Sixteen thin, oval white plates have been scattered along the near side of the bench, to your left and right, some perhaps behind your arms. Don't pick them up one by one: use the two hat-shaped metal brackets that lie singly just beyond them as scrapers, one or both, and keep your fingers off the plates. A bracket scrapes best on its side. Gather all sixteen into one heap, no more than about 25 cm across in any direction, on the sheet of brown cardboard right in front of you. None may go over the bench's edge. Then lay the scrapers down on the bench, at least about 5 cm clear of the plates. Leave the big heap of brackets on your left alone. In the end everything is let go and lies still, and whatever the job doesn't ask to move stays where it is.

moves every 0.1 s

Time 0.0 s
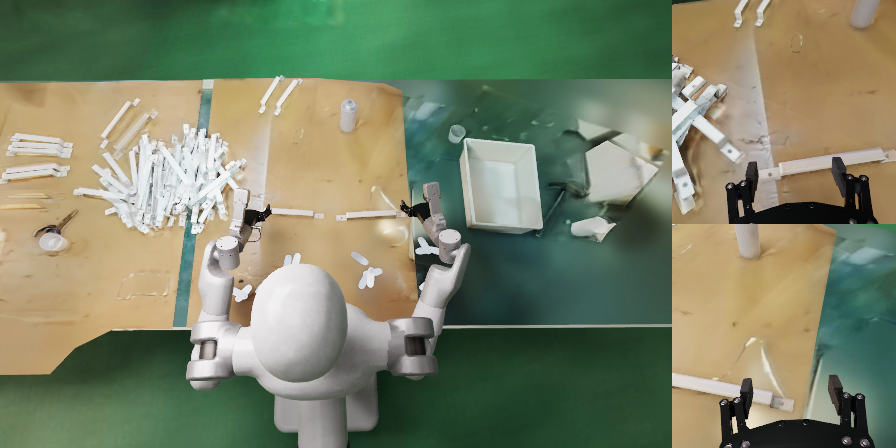C571 R567778367478556580596497529071e561775244 L428780361512558580599499486071e403772238

R495501500501495497481 L503501501501506503482
R489502499502490494481 L507502502501511507482
R483508497502483490488 L510507503502519512488
R478513497503477486500 L515508505503525515500e440463513
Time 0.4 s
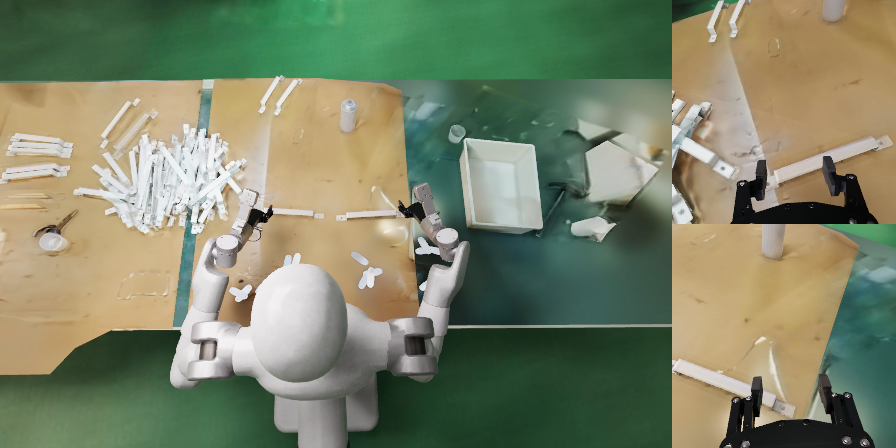C571 R562778367471555578590489542053e565773243 L432781362521557579595507470054e393768239

R477518497503475485500 L512515504503527517500
R477522496503476485500 L513517504503527517500
R478525496504476485500 L512522504502526517500
R477528496503476485500 L514523505503527516500
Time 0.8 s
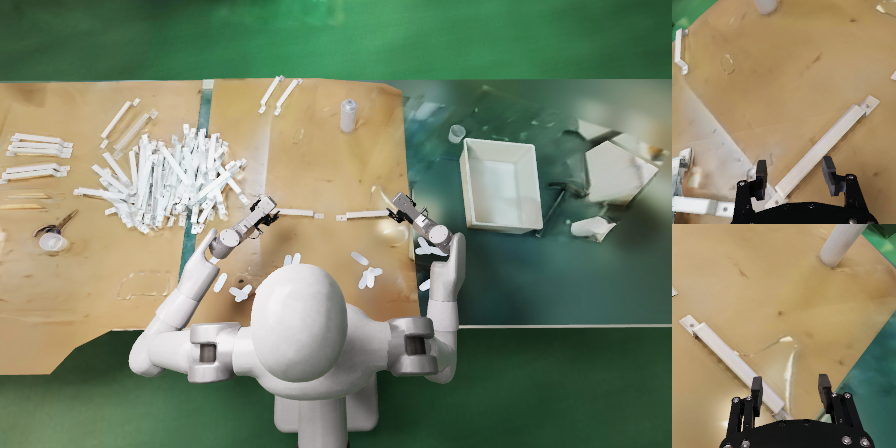C571 R550787366455560566560466572053e576768244 L440789364539561569567532434053e375752250

R477531497503476485500 L513526506503527516500
R477530498504476485500 L513527506503526516500
R478534498504476485500e518488519 L514529506503526515500
R477535499504476486500e515488522 L515531506503526515500
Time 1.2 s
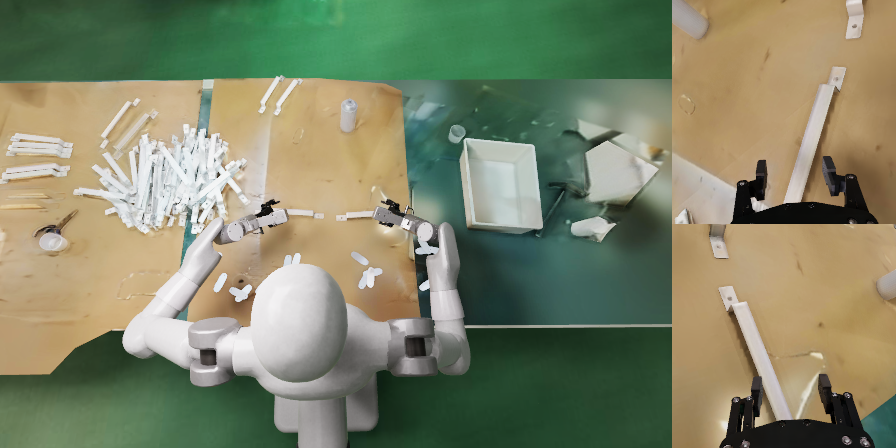C571 R539800365447567552523453585053e582765249 L446801365549568555527548416053e374748261

R482533499503479487500 L514530506503523513500
R484529500503482489500 L512526505503520511500
R489520501503488492500 L508518503502514508500
R493512502502493495500 L506511503501508505500
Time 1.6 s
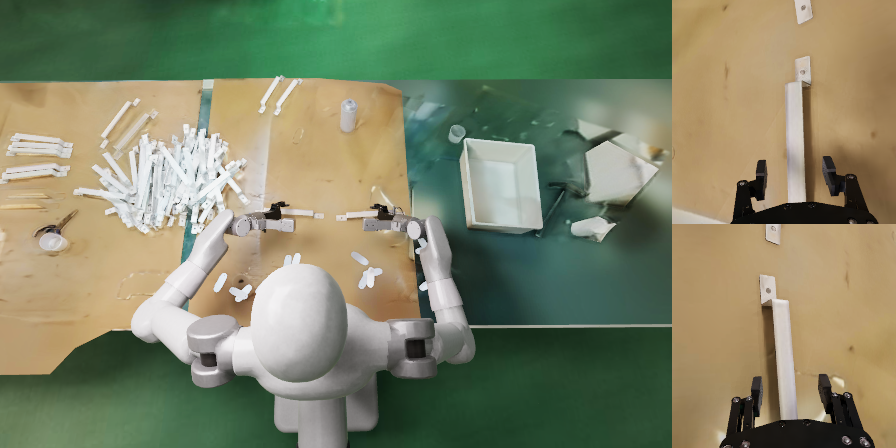C571 R533811365447573542496448585053e584763256 L451811366552573545498553415053e377749269

R496505501501497498500 L503505502500504502500
R498502501 L502501501
hold
hold
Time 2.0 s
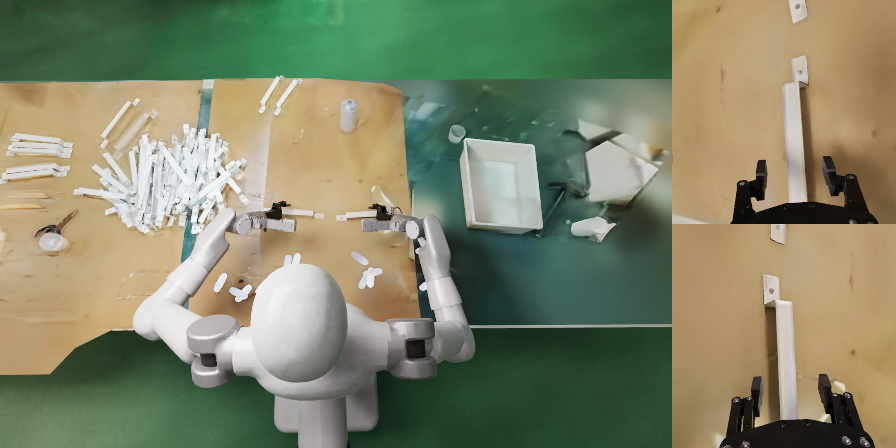C571 R532812365447574542495448585053e583763257 L451812366552574543496553415053e378749270

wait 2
R500502502 L501502501
R499504503 L500505503
R499505504 L500506504
R498506504 L500505505
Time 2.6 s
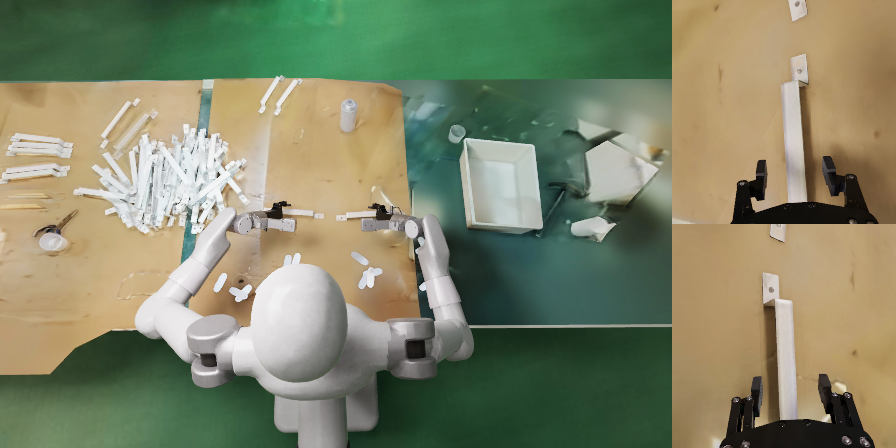C571 R532814366447574542494448585053e583763258 L451814367552574543496553415053e379749271

R499506505 L500505505
R498505504 L499505505
R499505504 L499505505
R498505504 L500505505
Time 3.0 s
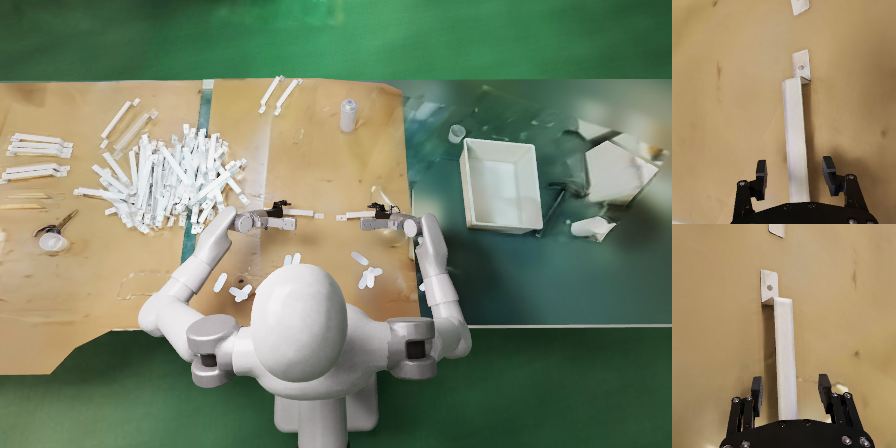C571 R531816368447574542494448585053e581764260 L451816369552574543496553415053e381750273

R499505505 L500505504
R499503504 L500504503
R499504504 L500504504
R499505504 L500504505
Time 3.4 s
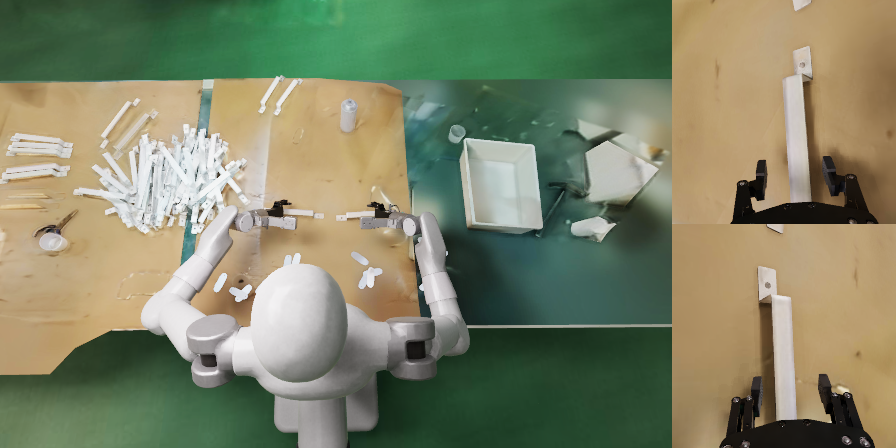C571 R531818370447574542494448585053e580764261 L451818370552574543496553415053e382751274

R499505505 L500505506
R499504505 L500505506
R499504505 L500504505
R499504505 L500504505
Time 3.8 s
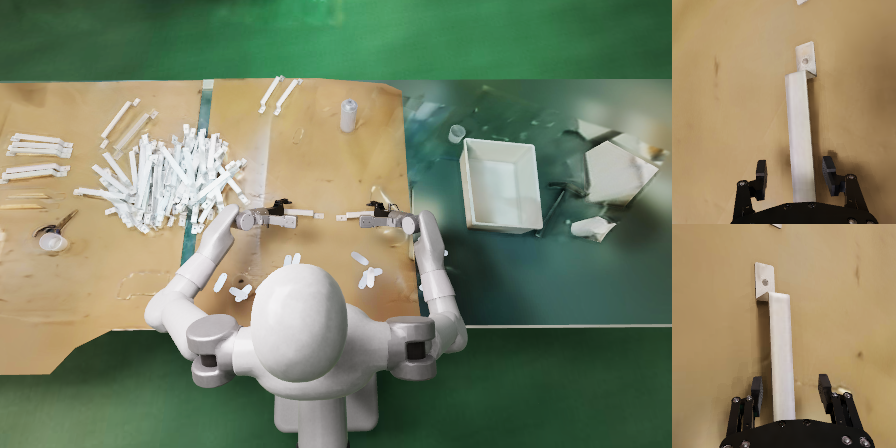C571 R531820371447574542494448585053e579764263 L451820372552574543496553415053e384752275

R499504505 L500504505
R499503506 L500503506
R499503506 L500503507
R499502505 L500503506
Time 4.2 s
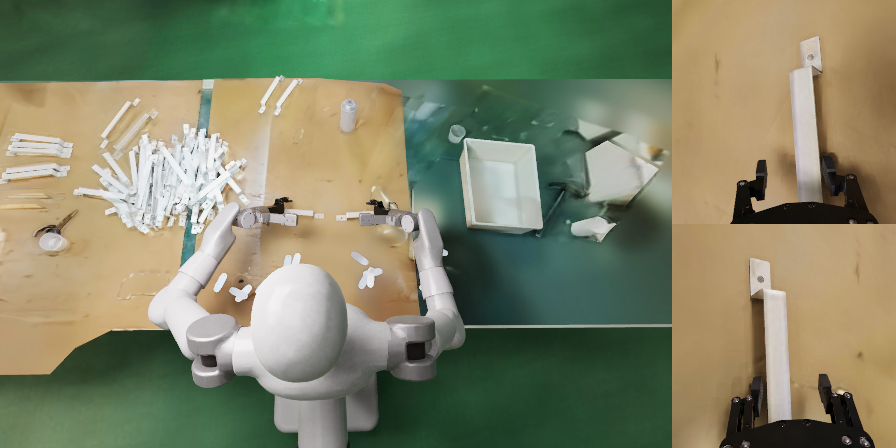C571 R531821374447574542495448585053e578765265 L452821375552574543496553415053e385752277

R500501503 L500501503
hold
hold
hold
hold
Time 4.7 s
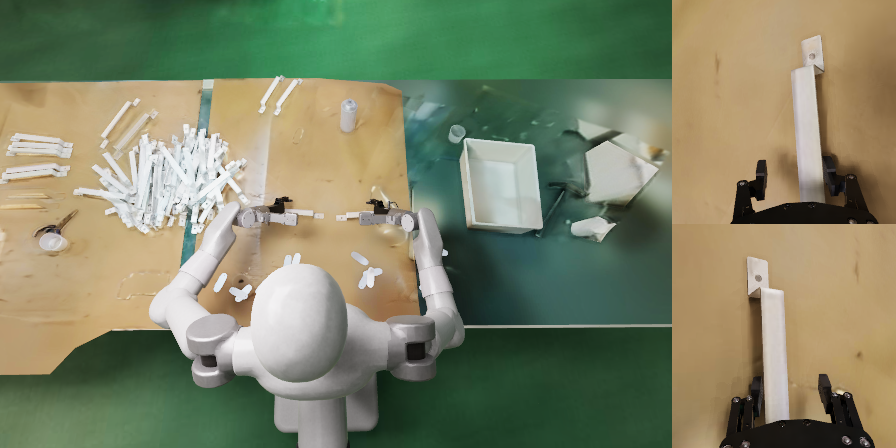C571 R531821374447574542495448585053e578765266 L452821375552574543496553415053e386752277

R500500500500499500460 L500500500500500500460
R500500500500499500460 L500500500500500500460
R500500500500500500460 L500500500500500500460
R500500500500500500479 L500500500500500500478
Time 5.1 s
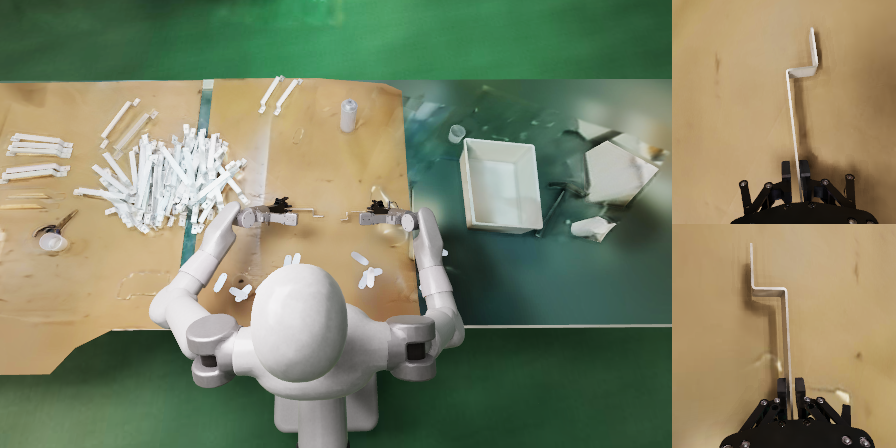C571 R531821374447574542494448585005e578765266 L452821375552574543496553415005e386752277

R500500499500500500493 L500500500500500500493
hold
hold
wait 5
R504492497499502501499 L497492495500498499500
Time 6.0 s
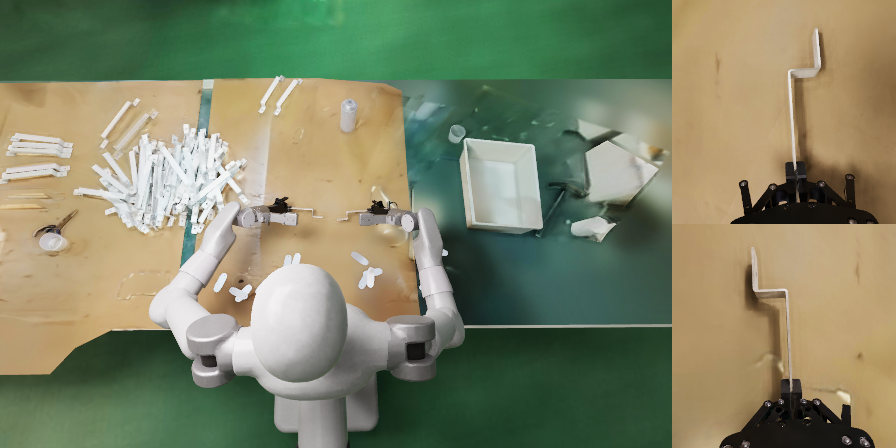C571 R531821374447574542495448585002e578764264 L452821375552574543496553415002e385752276

R507484494498504501499 L493484491499496499500
R525482478496513503499 L476482471497487497500
R540484463494521506499 L463483454495479494500
R551495453492525506499 L455493442493476494500
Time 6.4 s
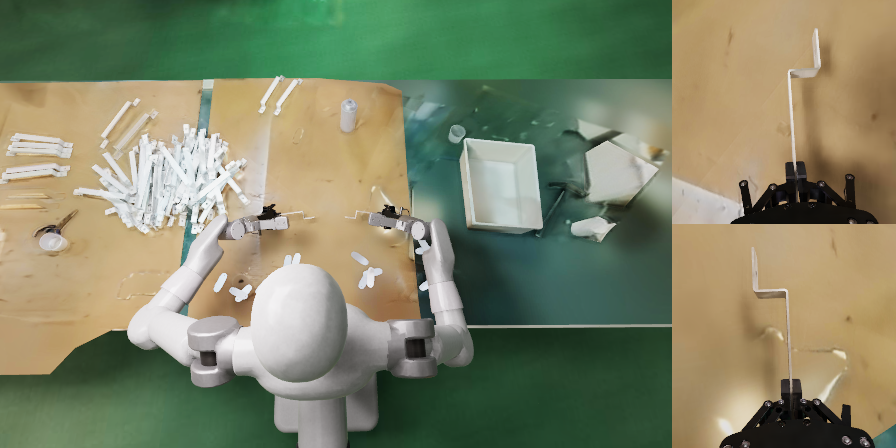C571 R542813365452573549518453586002e583763251 L440814363546573551520548414002e374747262

R551502451490526506499 L455497442493476494500
R551505452490527506499 L454502442492476493500
R552506454490527507499 L452504443491475493500
R551507456490527508499 L449505445491474494500
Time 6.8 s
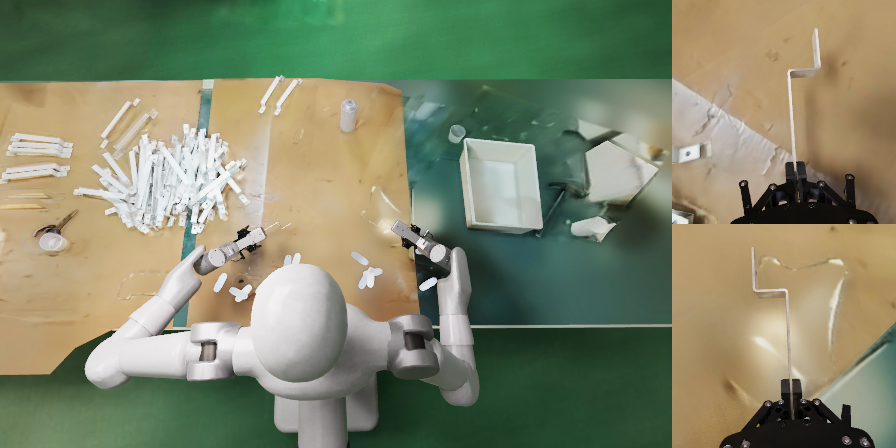C571 R564813347465575556555468577002e583761228 L420813342533574558556534425002e363730243

R552507459491528507499 L448505446491473494500
R551506464491529507499 L447506448491473494500
R550506467491529508499 L446507449490473494500
R550505472491528508499 L446508452489473493500
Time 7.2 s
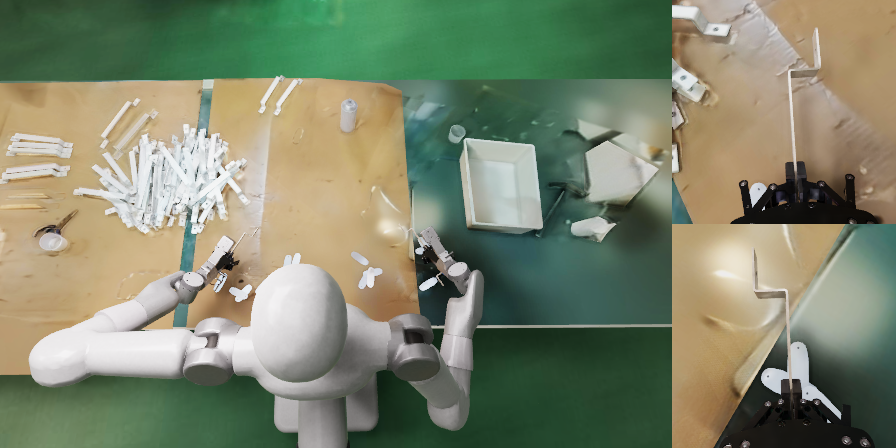C571 R586815332481579558585483550002e576760216 L397814324517578560587517453002e358700247

R550505475491528508499 L444509455489473494500
R551508481492528508499 L442509464490472494500
R550512485492529508499 L442510473492471493500
R540516493494523506499 L452515484494477495500
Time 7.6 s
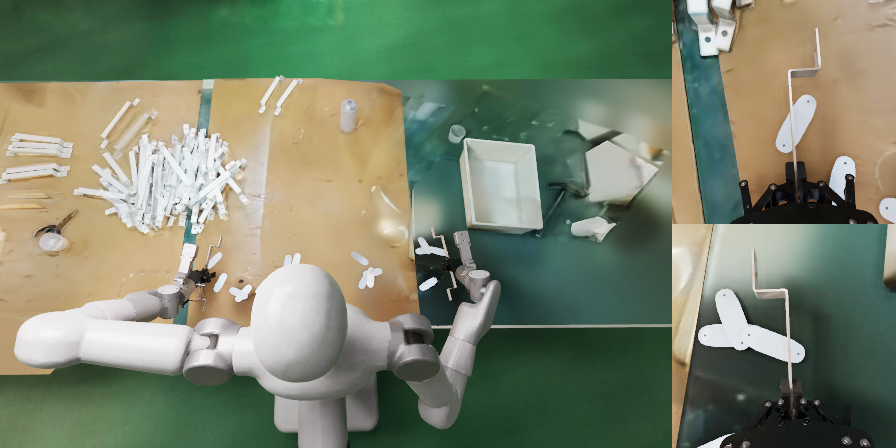C571 R606819323495585552599497514002e572763216 L374818311503585552600503491002e360689252

R530520499496517505499 L462520491495482496500
R515517500498509503499 L482517497498491498500
R503512502500503501499 L495511501
R499507501 L500505501
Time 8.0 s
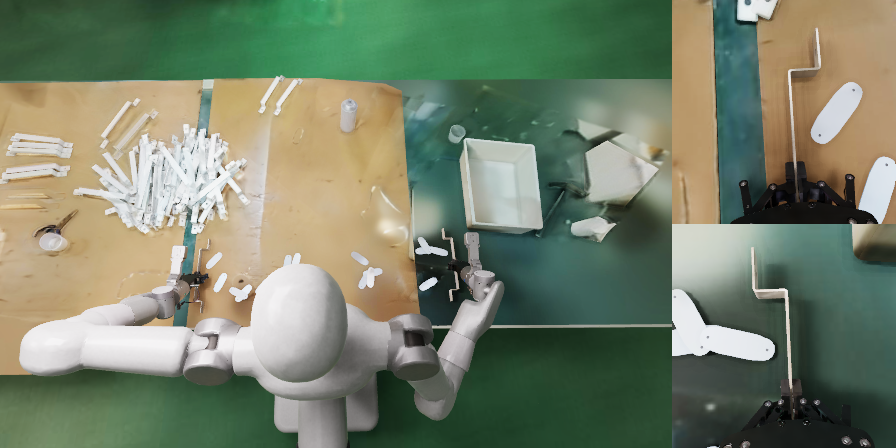C571 R612825323498586551600500503002e571765220 L367824310499587550600500502002e359694249

R498504500 L499502500
hold
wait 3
R499503500 L500502500
R498504500 L501503499
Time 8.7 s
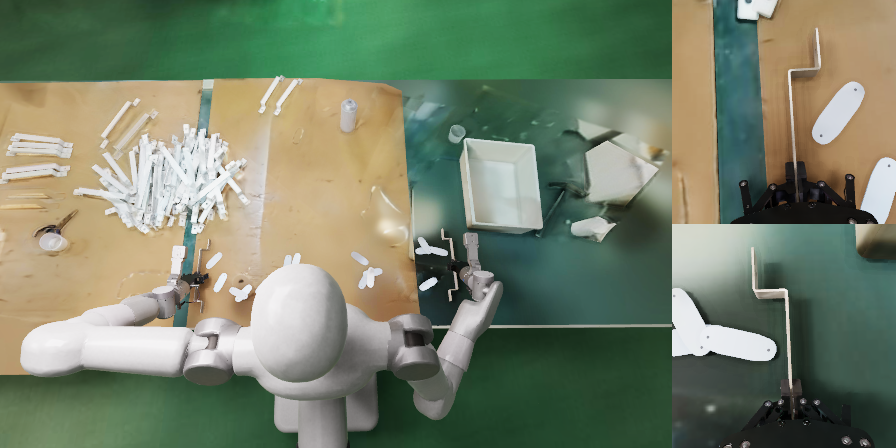C571 R612825323498586551600501503002e571765220 L367825310499587550600500502002e359695249

R497504500 L503504499
R495504499 L505504499
R493504499 L507504499500499499500
R488505499 L512503498
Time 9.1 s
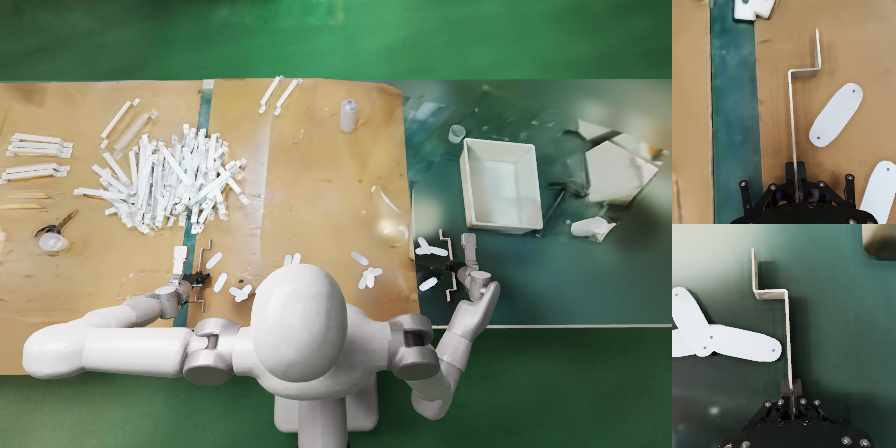C571 R610827323499586551600500502002e569766220 L368826310498586551600501502002e358697248

R484504498 L517502496
R476504496 L528503494e499506496
R472504494 L535502495
R467504493 L535501494
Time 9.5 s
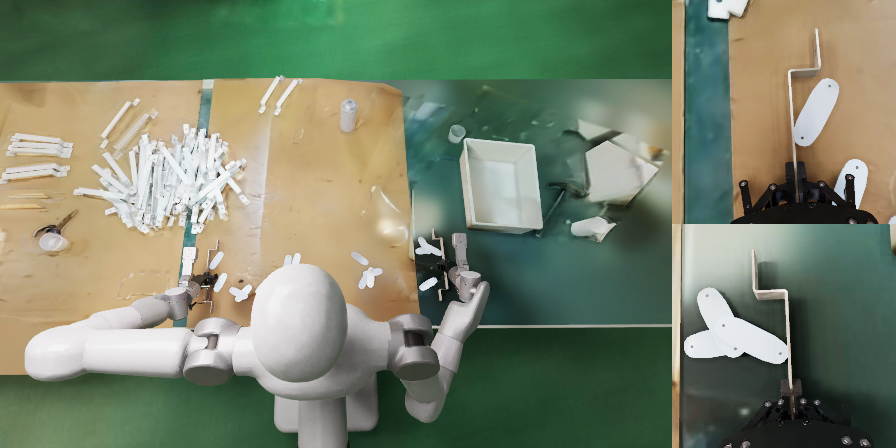C571 R602827323499586552600500502002e564767218 L377826309498586551600501503002e358700247

R464503492 L537500493
R462505493 L539500493
R462505493 L538501495
R462505492 L538502498
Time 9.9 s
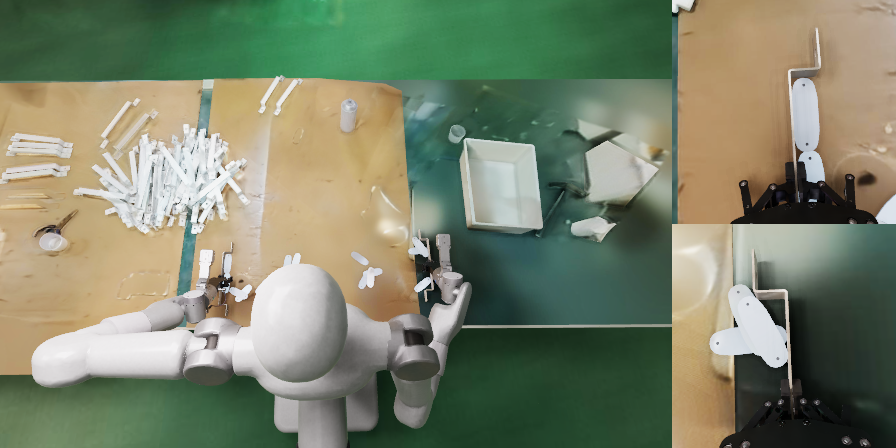C571 R590827323499585552600499503002e556768215 L389826307498586550600501503002e358705244

R462505492 L538503499
R462504491 L538502499
R461504491 L541502499e507538482
R462504491 L551501500499499496499
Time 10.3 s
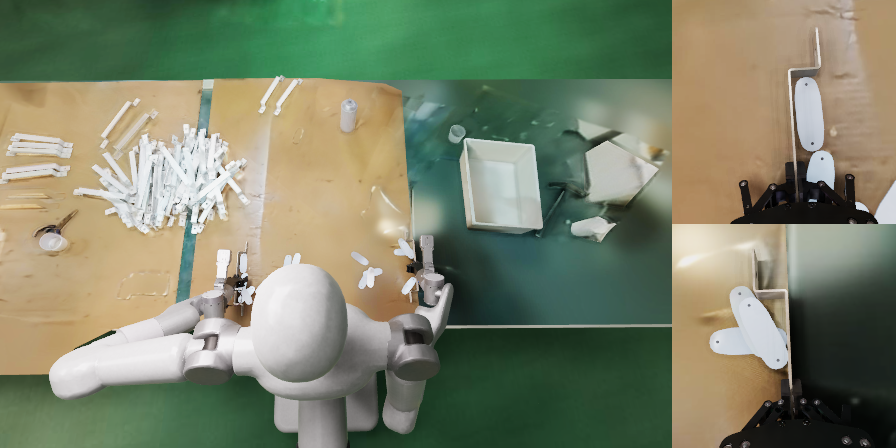C571 R574827322499585552600499503002e547768212 L405826308498586550600501503002e360719237

R462503491 L538500502
R463504491 L538498503
R463504492e489494490 L538497503
R463505492e492494490 L538498506
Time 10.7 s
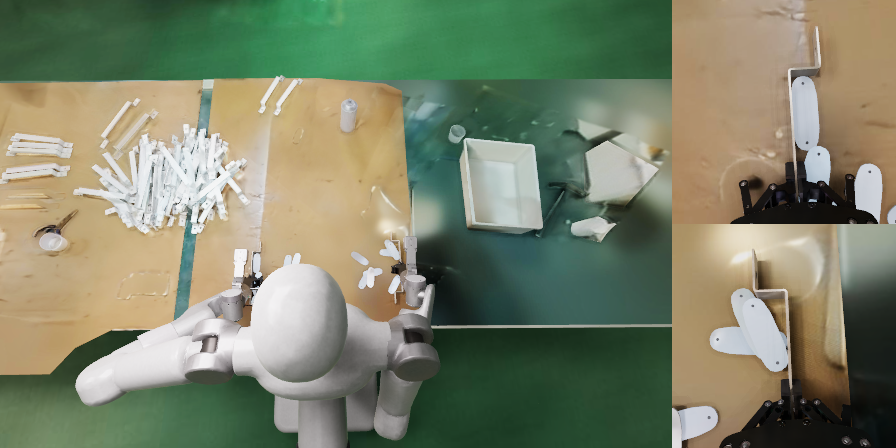C571 R562827321499585552600500502002e540767209 L417826308497587549600501503002e364732232

R463505490 L538500508
R462504490 L537501509
R462505491 L536503508
R462504492e494495494 L536504507
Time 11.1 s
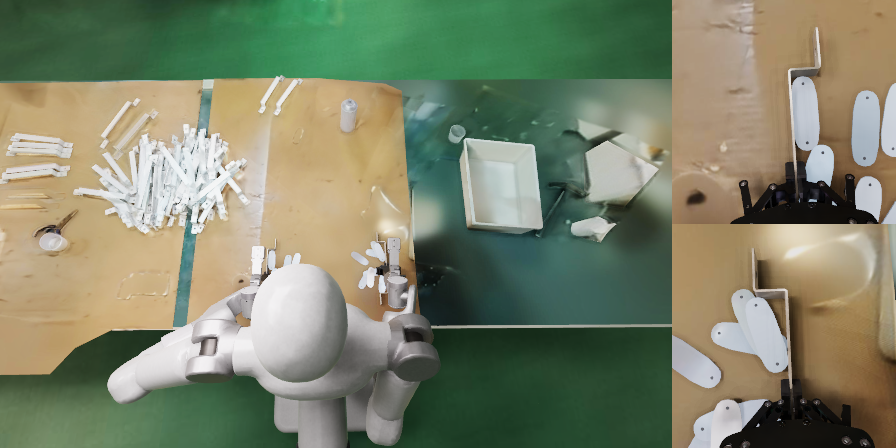C571 R546827320499585552600500502002e533765206 L433826311498586550600501504002e374749232

R462503492e498496494 L537502505
R464503492 L537501504
R462503492 L537499505
R477503494e500499498 L523499503e520517500
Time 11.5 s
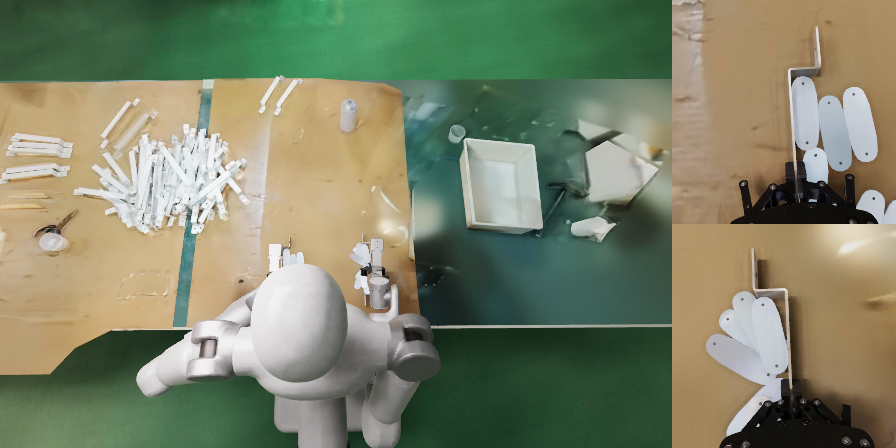C571 R532827318499586552600501502002e530763205 L447826313498587550600500503002e385761234

R477505495e504500499 L523501504e522517499
R473506495 L528502505
R465506494 L533502505
R470505493 L528502504
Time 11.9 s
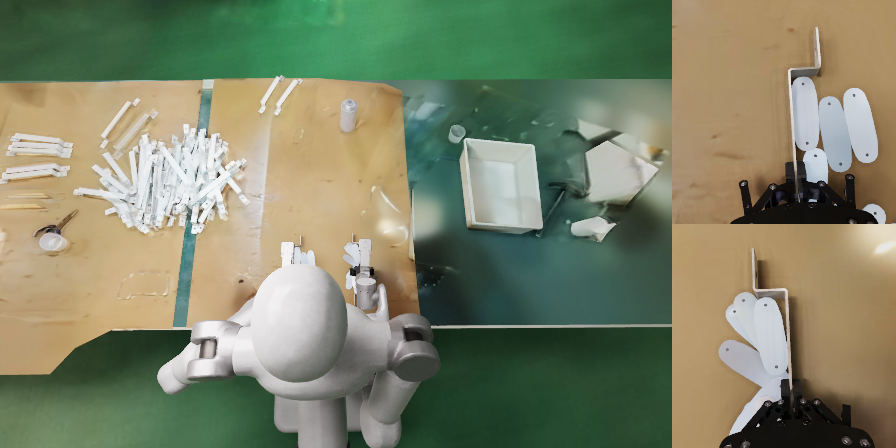C571 R523827319499585553600500502002e528763205 L457826314498586550600500504002e395768235

R475505493 L523502503
R485505495 L514503501
R487505495 L511502500
R487504495e509504503 L511502500
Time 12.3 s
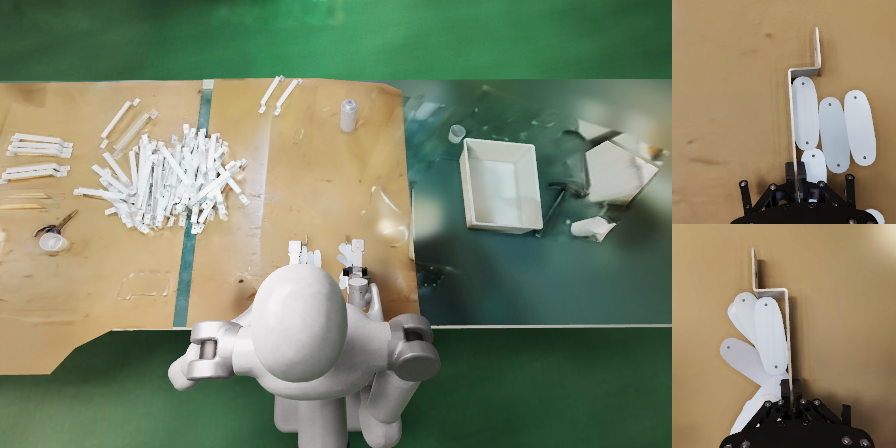C571 R517827318499585552600500501002e528763205 L462826316498586550600500504002e400771236

R486504495e511505504 L512501500e520507491
R491504496 L510500500e522506486
R491504496 L509501499
R491504496 L508501500
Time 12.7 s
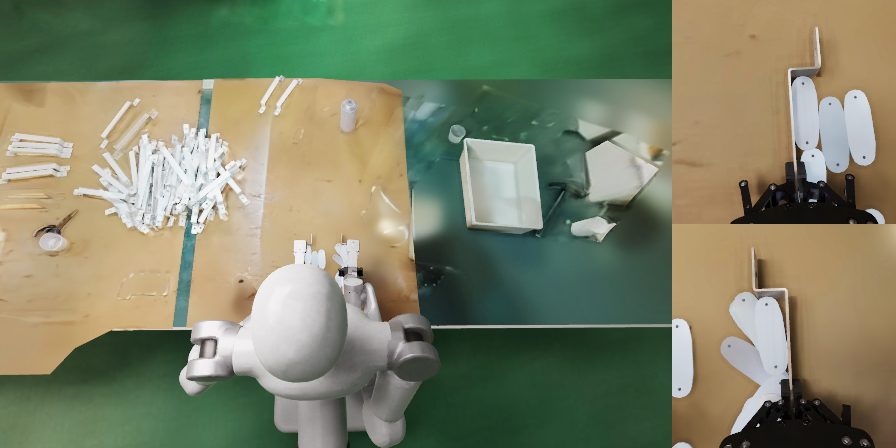C571 R513827318499585552600501502002e531764206 L466826316498587550600500503002e407773233

R491503496e510504505 L507501500
R491503496e514506506 L508501501e519503489
R496503498 L506501500e520503485
R498503498 L503502497
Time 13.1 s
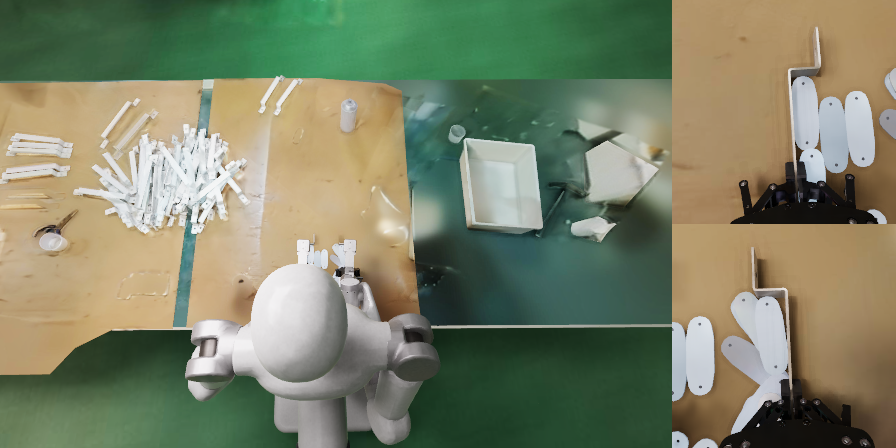C571 R511827318498586552600501502002e533766208 L468826316498587550600500503002e412774230

R499503497 L500503499
R499503497 L500502499
R499503497 L500502499
R500500500500500500499 L500500500
hold
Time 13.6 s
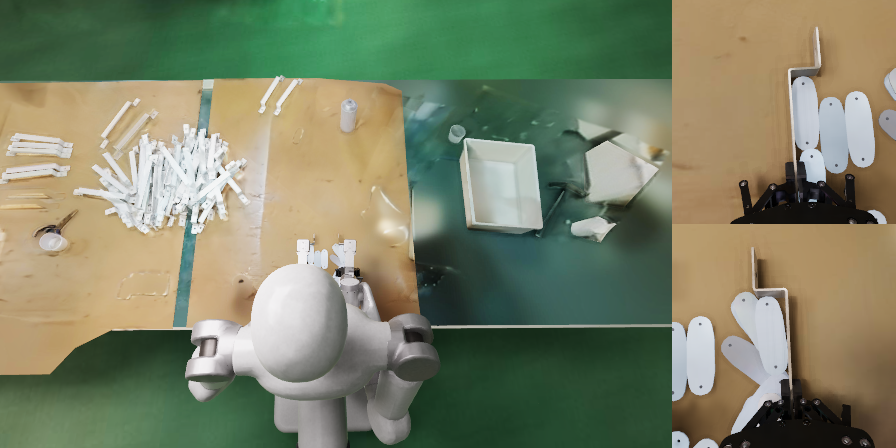C571 R511827318498586552600501502002e533766208 L469826316499587550600500503002e412774229

hold
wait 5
R502499500 L498499500
R503497500 L497497500
R514495501 L486495499e500496485
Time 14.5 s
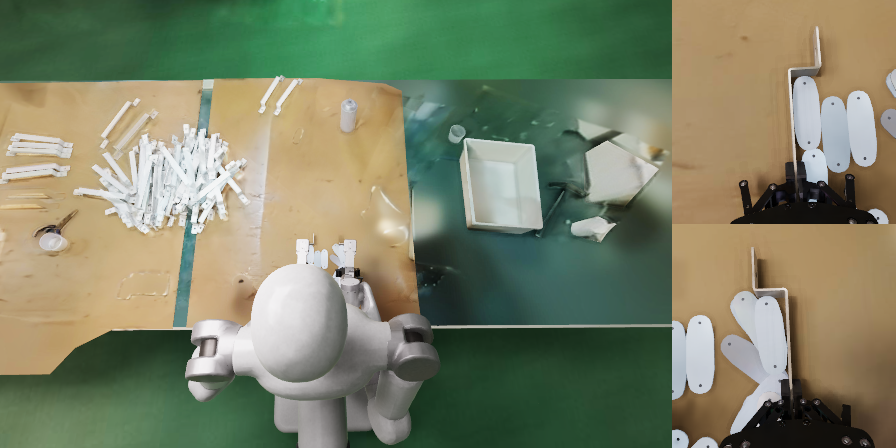C571 R512827317498586551600501503002e535766208 L467825316499587549600500503002e411773229

R525494502e528502502 L477494499e495493479
R538494503e539501502 L465496497
R548494506 L456497497
R550495506 L451497497
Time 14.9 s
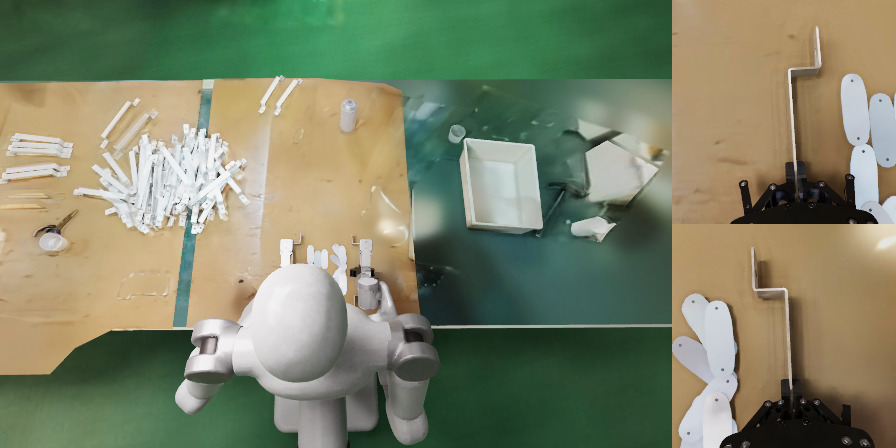C571 R526826318497586551600502502002e547765207 L453825316499587549600499503002e404769223

R549497504 L452497497e471480482
R541498503 L460499499e478482485
R534500503e528493501 L468501498
R520501503e522495502 L481501499
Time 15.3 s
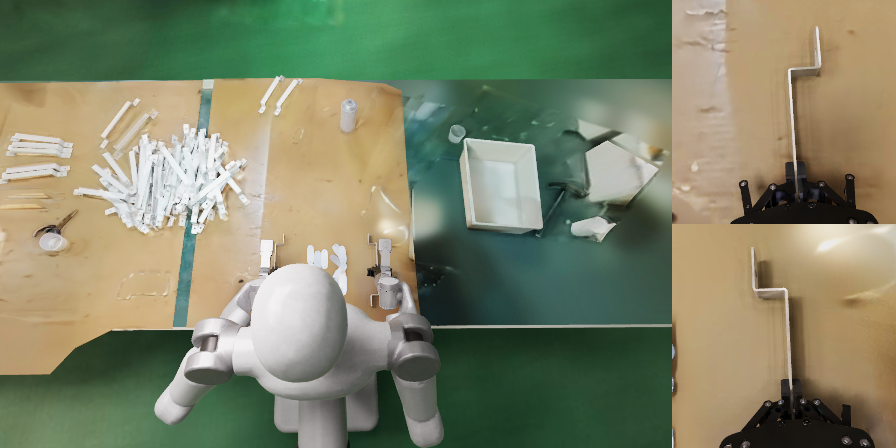C571 R539826318497586551600502502002e557763207 L439825315499587549600500503002e395763219

R513502502 L490502500
R504501501 L498501501
R502499501
hold
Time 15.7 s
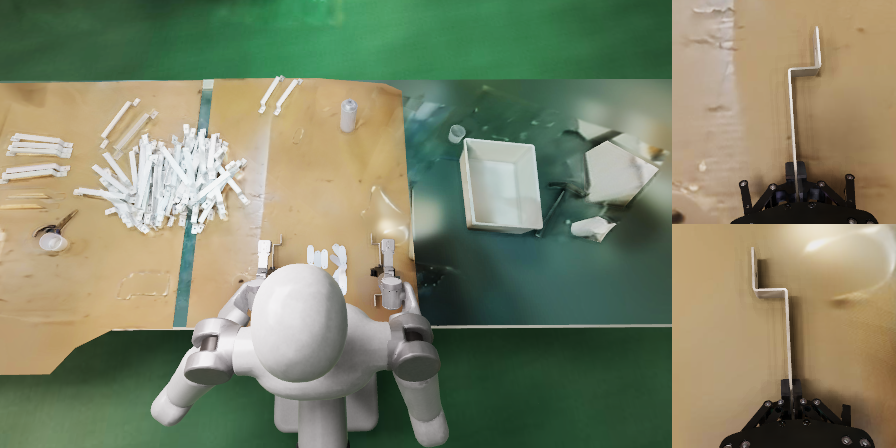C571 R543827318498586551600501502002e560762207 L437826315499587549600500503002e392762219

hold
R500500501500500500535 L502493504501503500500
R500501501500500500535 L504488508501506500500
R500499501501500500526 L511486522501518500500
R500496501501500500508 L518487533501527500500
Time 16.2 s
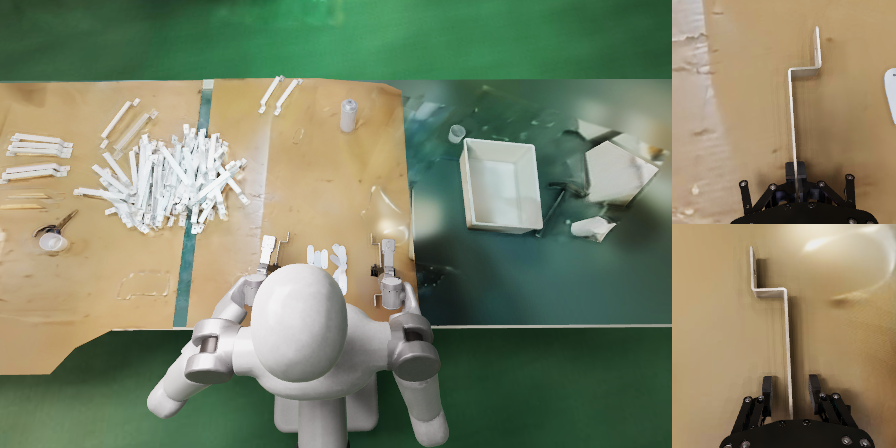C571 R543827318498586551600501502035e560762207 L441822320509587548599499484002e388761226

R500486500 L520491538502530501500
R500476501e504499500 L524494537502531501500
R506467508e506501505 L526497535501531501500
R514462513 L528497535501530501500e483481568
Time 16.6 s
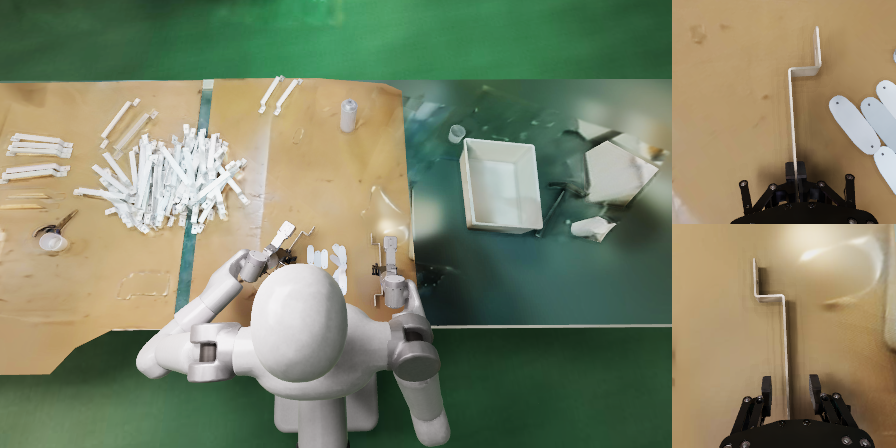C571 R544818318498587550600501503035e562762208 L454821333530587539582498442002e380757250

R522462522 L531497532502530501500e491479568
R526466525 L533496531502530501500
R520479519 L537497527501531501500
R510490509502499497500 L540497525502531501500
